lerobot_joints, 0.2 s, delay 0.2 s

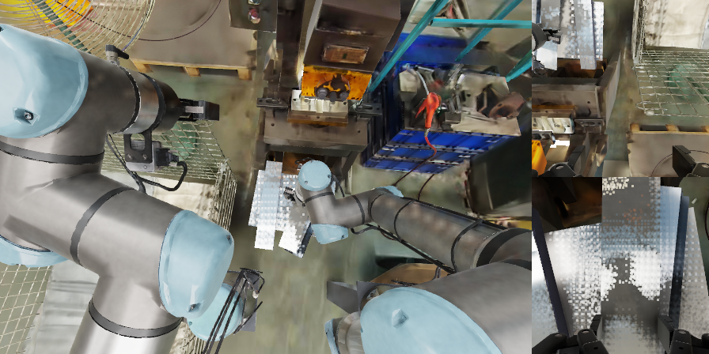R joints 109 -76 139 -153 -90 215, 319 18 62, 0 -1 -100, -28 -96 1, 61. L joints 72 -127 111 -103 -83 -15, 370 285 529, 50 -2 -86, 2 100 -2, 87. Camera 109 100 931, 33 6 -94, 8 -100 -4
{"right_j1.pos": 109.0, "right_j2.pos": -76.3, "right_j3.pos": 138.9, "right_j4.pos": -152.8, "right_j5.pos": -90.3, "right_j6.pos": 215.4, "right_grip.pos": 69, "left_j1.pos": 72.0, "left_j2.pos": -127.5, "left_j3.pos": 111.3, "left_j4.pos": -103.3, "left_j5.pos": -82.6, "left_j6.pos": -15.1, "left_grip.pos": 100}

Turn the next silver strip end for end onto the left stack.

{"right_j1.pos": 108.8, "right_j2.pos": -76.4, "right_j3.pos": 138.8, "right_j4.pos": -152.4, "right_j5.pos": -90.1, "right_j6.pos": 208.6, "right_grip.pos": 46, "left_j1.pos": 72.0, "left_j2.pos": -127.5, "left_j3.pos": 111.3, "left_j4.pos": -103.3, "left_j5.pos": -82.6, "left_j6.pos": -15.1, "left_grip.pos": 100}
